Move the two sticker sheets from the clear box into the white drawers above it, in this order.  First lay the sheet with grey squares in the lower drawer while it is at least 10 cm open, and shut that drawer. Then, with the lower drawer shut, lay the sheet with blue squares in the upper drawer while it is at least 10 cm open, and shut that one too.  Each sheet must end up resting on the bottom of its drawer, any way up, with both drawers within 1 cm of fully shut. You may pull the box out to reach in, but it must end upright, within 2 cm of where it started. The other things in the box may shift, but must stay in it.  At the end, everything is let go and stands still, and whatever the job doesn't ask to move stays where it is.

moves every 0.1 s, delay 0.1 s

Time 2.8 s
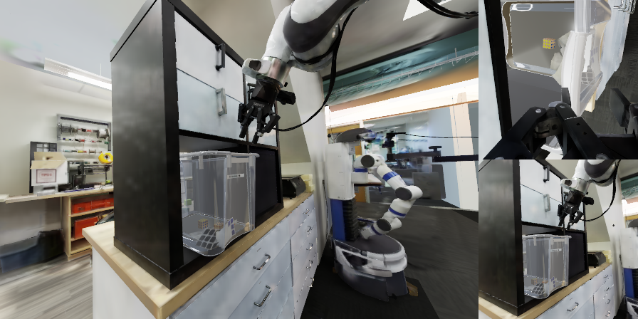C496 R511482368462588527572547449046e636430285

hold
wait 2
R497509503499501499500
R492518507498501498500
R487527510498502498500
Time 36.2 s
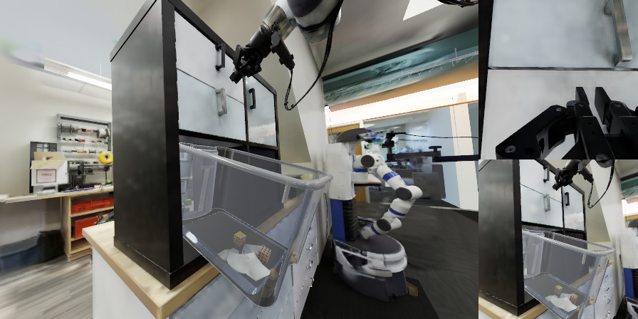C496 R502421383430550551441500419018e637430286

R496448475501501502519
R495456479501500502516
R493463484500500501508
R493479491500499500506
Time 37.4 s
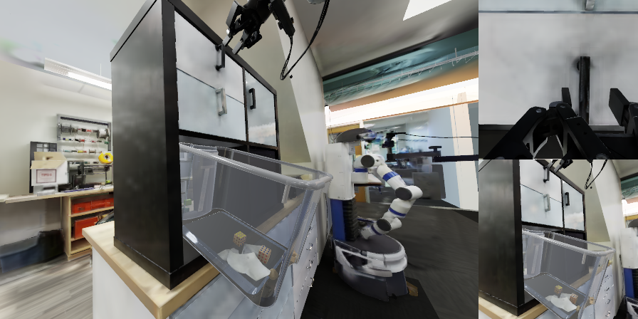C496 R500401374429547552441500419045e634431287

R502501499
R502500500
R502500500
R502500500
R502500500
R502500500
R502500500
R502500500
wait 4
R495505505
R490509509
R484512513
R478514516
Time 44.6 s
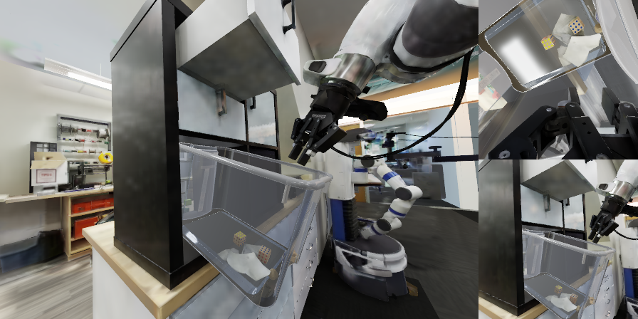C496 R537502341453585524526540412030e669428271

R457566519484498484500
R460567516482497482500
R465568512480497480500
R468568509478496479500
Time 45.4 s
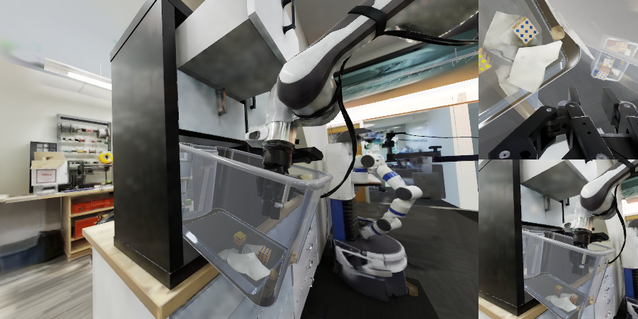C496 R520535341482597481542490410030e626435288

R493566503468492476500
R496562503470491478500
R498553504474492481500
R499545505477493483500
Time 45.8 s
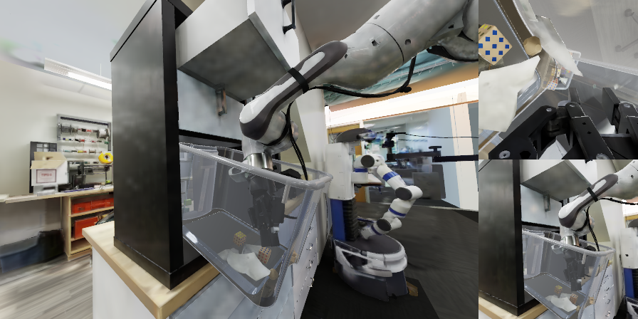C496 R520550338505587451545455423030e606450300

R499532507485496488500
R499522509491498491500
R501514508496500493500
R503508506497501494500
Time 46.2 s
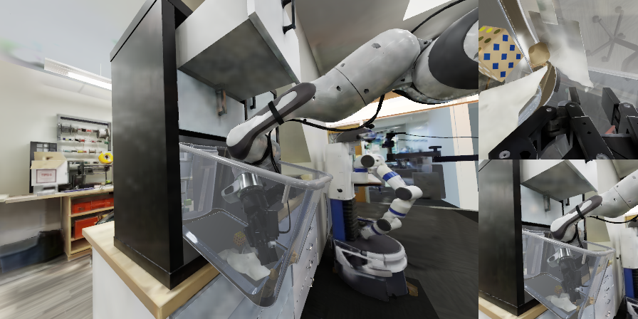C496 R519558338514579440546441433030e597464309

R505508505498502494500
R507509505498502494500
R506511505499503494500
R504510504499503495500
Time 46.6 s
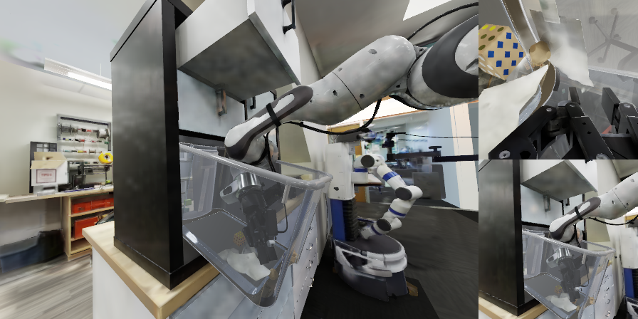C496 R519558339516577439545439435030e596467311

R502506503500502496500
hold
hold
R501497500
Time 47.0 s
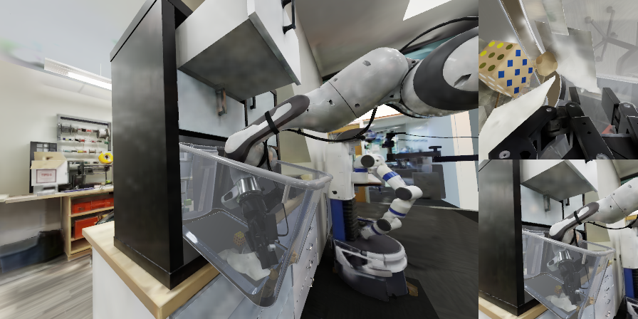C496 R519561340517576437541436435030e595470313

R502498500
R503499499
R503499499
R502499498
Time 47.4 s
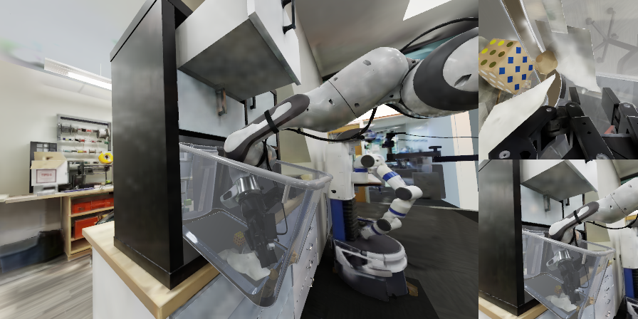C496 R519560340518576438541437434030e595470312

R502499498
R502499498
R502499498
R503501496
R503503494
R504504492
R503506492
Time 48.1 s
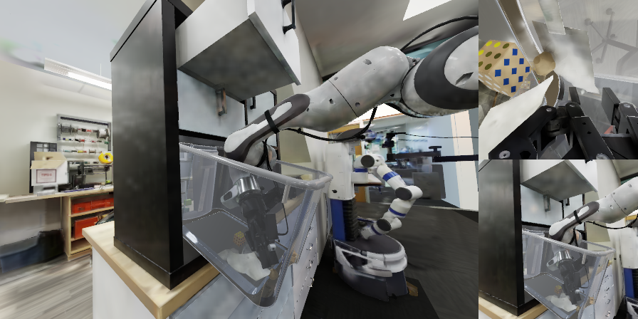C496 R520560339519576438541436435030e595470312

R503507493
R502508494
R500507497502500503500
R499505499502500503500
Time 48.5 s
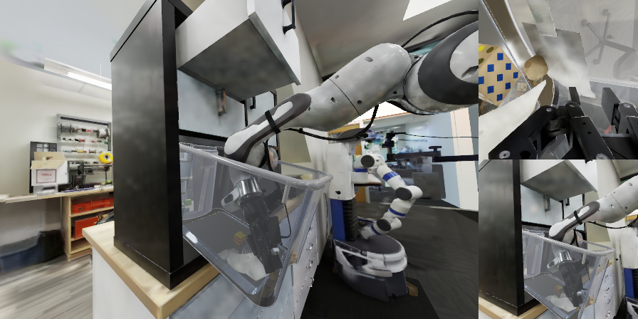C496 R521561336520575437540435435030e595469311

R498507501502500503500
R497509502502500503500
R497512503502500503500
R496514504502500503500
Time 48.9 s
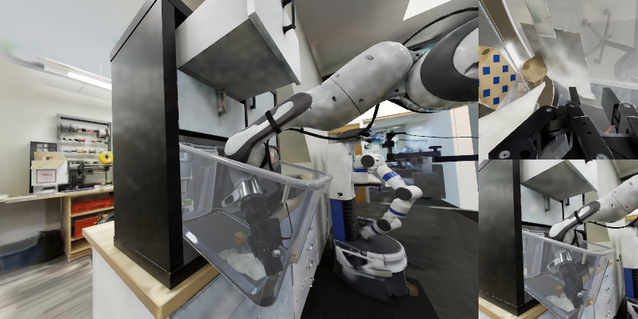C496 R521562336519575437540435435030e595468311

R496512504501499503500
R496510504501499503500
R495509504501499503500
R495509504501499503500
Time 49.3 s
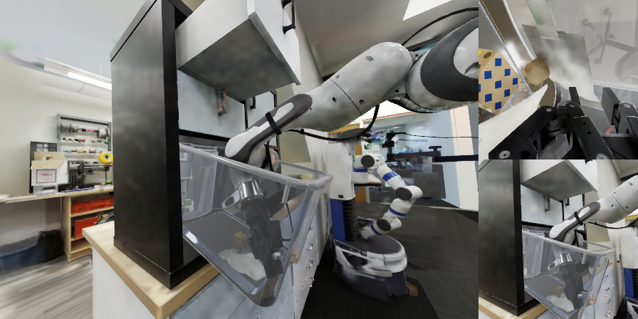C496 R521563336519575437540436435030e595468311

R493508504501494508500
R491507505500489513500
R489505504499484517500
R489503504499482520500
R489501505500481522500
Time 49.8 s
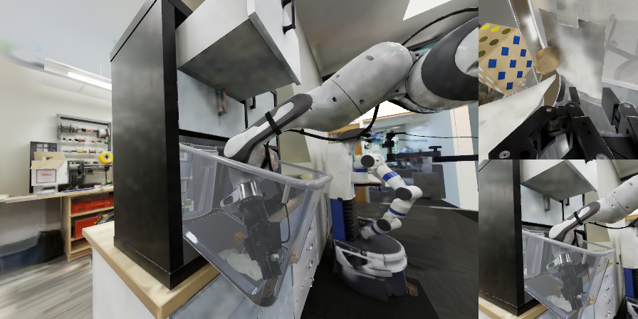C496 R519564336518577439554440440030e595468310

R490500506500482524500
R492501507501484523500
R495501506501487521500
R499499503501491514500
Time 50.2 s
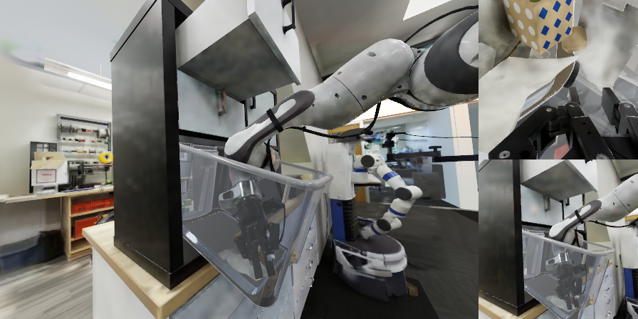C496 R515564337512580441575454452030e597466310

R501498501500495509500
R501498500500498505500
R500499501500499504500
R500500502500500503500
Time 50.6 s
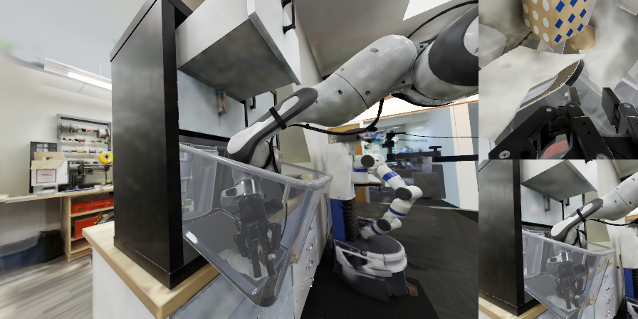C496 R515564337509581442581460457030e598464310

R500500502500500503500
hold
hold
hold
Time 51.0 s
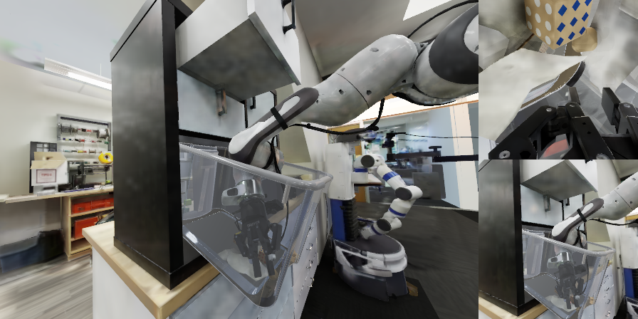C496 R515564338508581442582461457030e599463310

hold
hold
hold
hold
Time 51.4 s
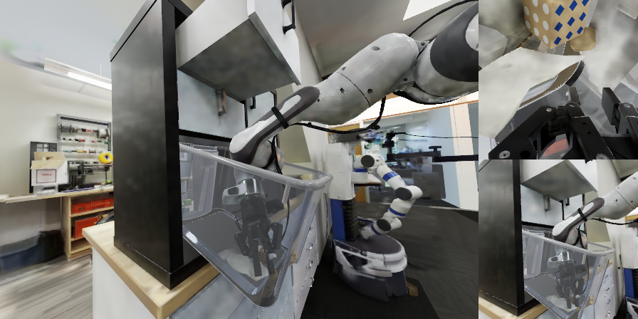C496 R516564337508581442582462457030e599463310

hold
R501498500500506494500
R503496499500511489500
R505494499500516482500
R508492498500519478500
R509494499500519476500
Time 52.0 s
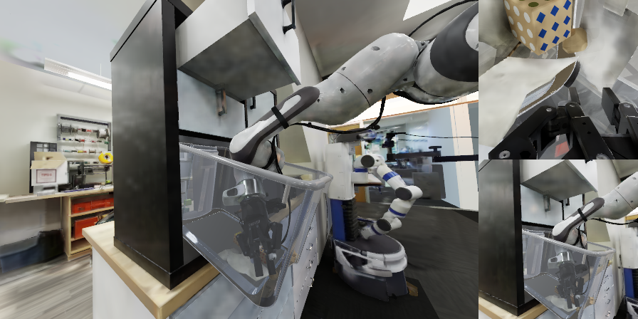C496 R516563337509581441573455449030e599463310

R508498500500518476500
R507502501500516478500
R506506501500514479500
R503506501500510485500
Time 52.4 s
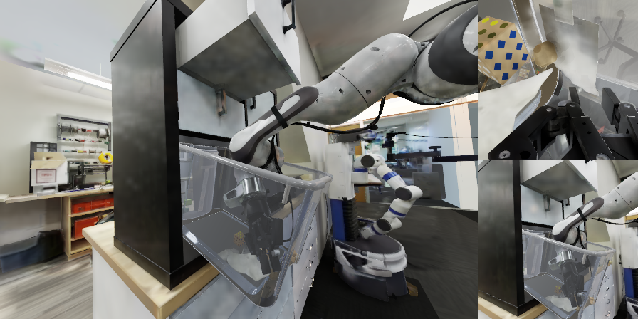C496 R520562336513578439553442438030e599463310

R500504502501506489500
R498502502501503493500
R497500501500501494500
R498500501500501495500
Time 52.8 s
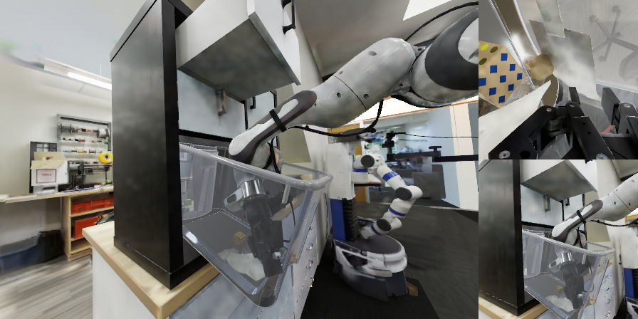C496 R521563336515577438545439435030e598465311

R498500501500501495500
R497501502500500496500
R495500502
R496499502
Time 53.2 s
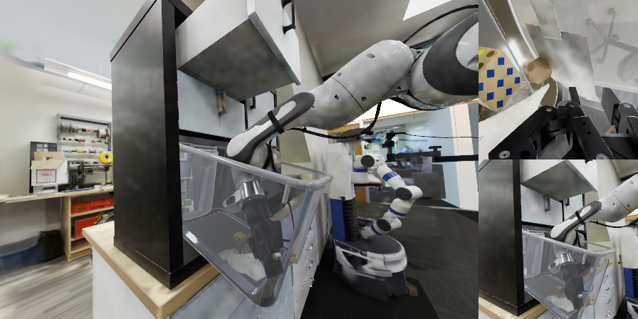C496 R521564336518576438542437434030e596467311

R497498502
R499498502
R500498501
hold
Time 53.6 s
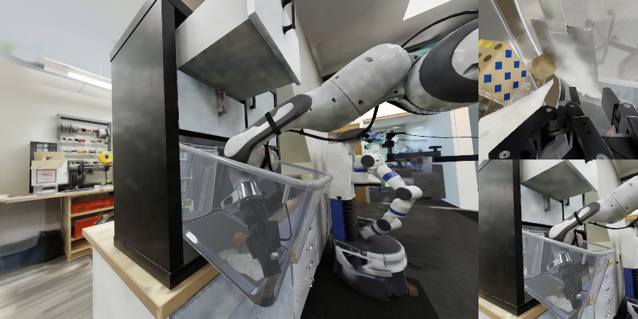C496 R520564337519577438542437434030e595468311

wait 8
R502502499
R503504498
R502506499
R500508500
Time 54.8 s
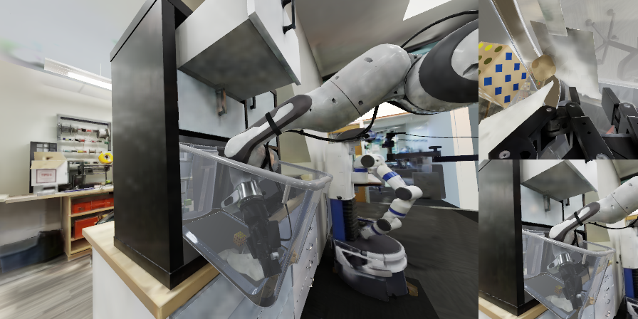C496 R520564337519576438541437435030e595469311

R498507501
R498506501
R497505501
R497504501
